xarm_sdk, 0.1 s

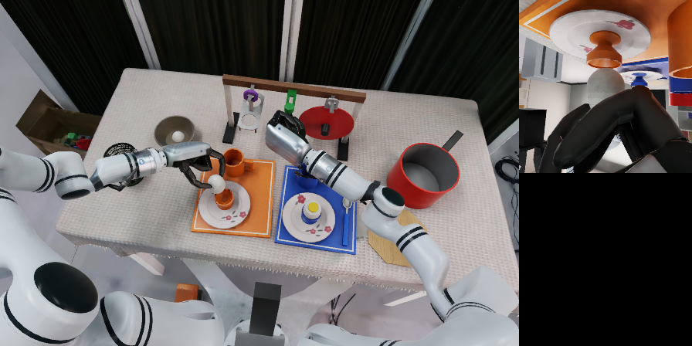R 510 3 185, 86 -5 -51, 7 100 2, 21, tips -20 102 110, -40 120 135, -37 79 86, -44 88 62, -63 86 55. L 349 160 113, -43 -77 -48, 88 -47 -4, 34, tips 6 92 117, 25 121 142, 24 83 82, 40 84 70, 57 81 61. Camera 5 1 834, 47 7 -88, 15 -99 0
right.set_servo_cartesian([510.2, 3.2, 184.7, 177.5, 59.6, 174.0])
right.set_gripper_position(168)
right.move_thumb(-20.0, 102.3, 110.1)
right.move_index(-40.3, 120.5, 134.7)
right.move_middle(-36.9, 78.9, 86.1)
right.move_ring(-44.1, 87.6, 61.9)
right.move_little(-63.3, 85.8, 54.7)
left.set_servo_cartesian([349.2, 160.4, 113.4, -175.4, 61.3, 66.1])
left.set_gripper_position(284)
left.move_thumb(5.5, 92.3, 116.6)
left.move_index(25.0, 121.4, 142.1)
left.move_middle(24.2, 83.2, 81.8)
left.move_ring(39.9, 83.9, 69.8)
left.move_little(57.1, 81.4, 60.7)

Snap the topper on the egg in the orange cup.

right.set_servo_cartesian([510.1, 3.3, 184.8, 177.5, 59.6, 174.1])
right.set_gripper_position(0)
right.move_thumb(-20.2, 102.0, 110.6)
right.move_index(-40.3, 119.9, 134.5)
right.move_ring(-44.2, 87.6, 62.0)
right.move_little(-63.3, 85.8, 54.8)
left.set_servo_cartesian([348.5, 159.3, 114.5, -175.5, 61.3, 65.8])
left.set_gripper_position(0)
left.move_thumb(5.5, 92.2, 116.7)
left.move_middle(24.1, 83.2, 81.6)
left.move_ring(39.9, 83.9, 69.9)
